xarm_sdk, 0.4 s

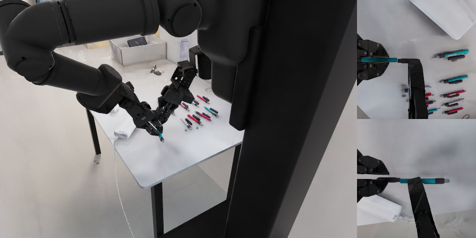R 266 151 55, 10 46 -88, 20 86 47, 10. L 200 178 57, 17 -53 -83, -18 -85 50, 11. Camera -522 504 617, 73 -42 -54, -49 -87 1
right.set_servo_cartesian([265.8, 151.4, 55.2, 152.1, 0.0, 167.1])
right.set_gripper_position(81)
left.set_servo_cartesian([200.1, 178.2, 57.1, 149.0, -13.6, -3.7])
left.set_gripper_position(83)

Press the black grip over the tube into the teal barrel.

right.set_servo_cartesian([267.9, 155.6, 55.6, 150.0, 0.3, 168.1])
right.set_gripper_position(0)
left.set_servo_cartesian([202.7, 179.7, 57.2, 149.2, -13.8, -3.5])
left.set_gripper_position(0)
